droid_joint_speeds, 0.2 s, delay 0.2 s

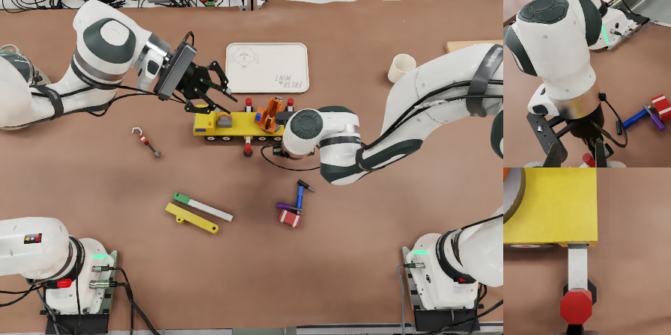R joints 24 22 27 -134 -47 154 92, 324 -110 37, 20 -1 -98, -2 -100 0, 0. L joints 6 -8 -39 -132 -72 115 145, 340 70 330, -30 -79 -54, -75 54 -38, 30. Camera -86 10 1033, 35 1 -94, -1 -100 -1

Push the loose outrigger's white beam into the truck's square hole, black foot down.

[-0.18, -0.41, 0.35, -0.18, 0.50, -0.15, -0.39, 0.55, 0.00, 0.00, 0.00, 0.00, 0.00, 0.00, 0.00, 0.66]
